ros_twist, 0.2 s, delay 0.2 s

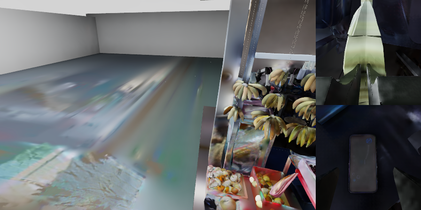R 140 -582 358, 34 -81 -48, -93 -37 -4, 86. L 431 56 362, 46 -18 -87, -34 -94 1, 9. Camera -2254 2560 1298, 89 -19 -41, -21 -98 0

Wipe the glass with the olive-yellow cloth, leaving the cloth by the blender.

right_twist: {linear: {x: 0.000, y: 0.000, z: 0.000}, angular: {x: 0.00, y: 0.00, z: 0.00}}
right_gripper: {position: 0.087}
left_twist: {linear: {x: 0.042, y: -0.039, z: -0.135}, angular: {x: 0.02, y: 0.02, z: -0.08}}
left_gripper: {position: 0.000}
